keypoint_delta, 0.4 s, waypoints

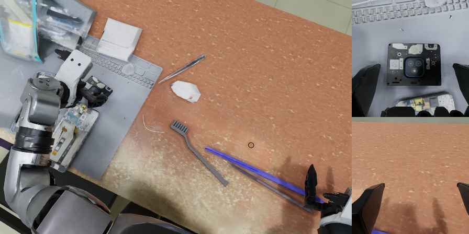R 316 642 89, 20 35 91, 97 5 -23, 81. L -202 698 299, 34 84 42, 80 -2 -60, 81. Camera 731, 0 95 31, 100 0 0

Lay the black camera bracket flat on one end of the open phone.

R500500500 L498524499503501497496500503
